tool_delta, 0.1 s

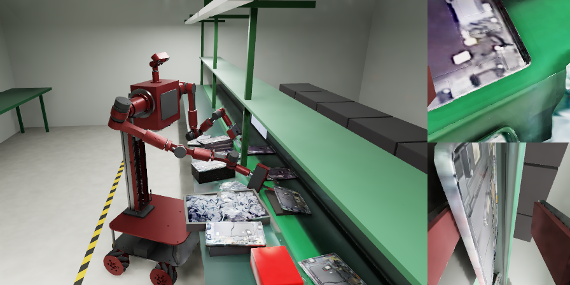R 356 849 1585, 89 33 -33, 35 -94 1, 49. L 211 822 2233, 52 83 -18, -32 0 -95, 92. Camera 911, 0 34 94, 100 0 0

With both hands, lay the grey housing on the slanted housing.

R500496501502500500492 L500500500500500500500
